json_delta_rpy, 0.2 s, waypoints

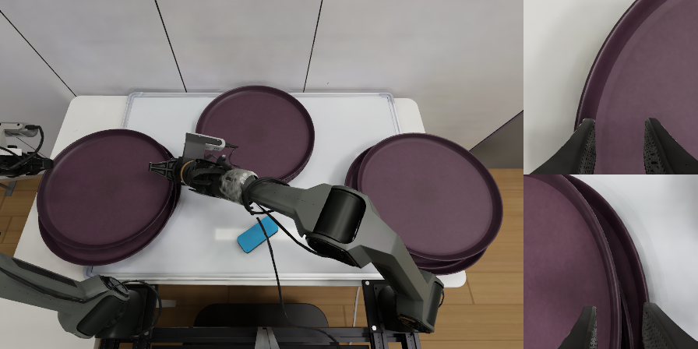R 321 207 107, 45 49 -75, 8 -86 -51, 25. L 338 555 118, 44 -13 -89, -8 -99 11, 25. Camera -1 -2 761, 42 -1 -91, -2 -100 0

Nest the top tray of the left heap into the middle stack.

{"right": {"position": {"x": -3.6, "y": 19.5, "z": -19.1}, "rotation": {"roll": 0.0, "pitch": -0.4, "yaw": -0.1}, "grip": 0.23}, "left": {"position": {"x": -19.3, "y": 23.7, "z": -11.8}, "rotation": {"roll": 0.0, "pitch": 1.1, "yaw": -1.4}, "grip": 0.24}}
